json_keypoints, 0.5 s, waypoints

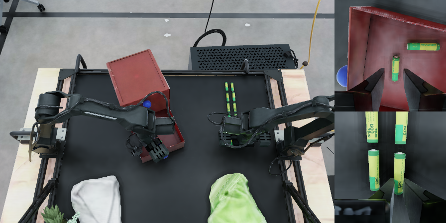R 23 -281 15, 0 2 -100, 1 -100 -2, 9. L 12 65 60, 2 -10 -99, 82 57 -4, 21. Camera -309 -5 1037, 42 1 -91, 1 -100 -1
{"right": {"points": [22.2, -283.3, 135.0, 22.6, -266.5, 15.3, 22.8, -295.8, 14.8]}, "left": {"points": [10.0, 77.2, 179.3, 28.9, 76.3, 59.1, -4.5, 53.2, 60.9]}}

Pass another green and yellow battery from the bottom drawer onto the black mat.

{"right": {"points": [22.5, -284.4, 133.0, 22.6, -259.0, 13.7, 22.8, -303.3, 12.5]}, "left": {"points": [12.4, 75.9, 169.3, 31.0, 74.5, 49.0, -2.6, 51.1, 51.0]}}
